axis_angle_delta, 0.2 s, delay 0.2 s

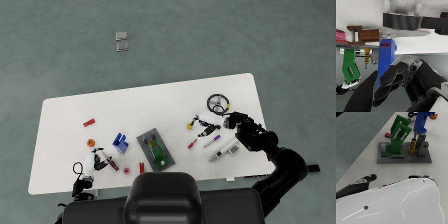R 394 -172 170, -34 74 -58, 91 42 0, 55, tips -35 107 225, -28 177 203, -40 120 159, -60 125 150, -80 130 142. L 332 281 82, 62 -69 -36, 73 68 -5, 58, tips 36 107 226, 29 181 206, 41 123 159, 61 128 151, 82 135 145. Camera 22 -29 1224, 41 -1 -91, -6 -100 -2

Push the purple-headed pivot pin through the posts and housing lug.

right gripper: 5.8; thumb: 0.0 0.0 0.0; index: 0.0 0.0 0.0; middle: 0.0 0.0 0.0; little: 0.0 0.0 0.0
left position: -0.2 -2.5 0.9; rotation: -0.79 -0.19 0.59 5.3; gripper: 6.3; thumb: 0.0 0.0 0.0; index: 0.0 -0.1 0.0
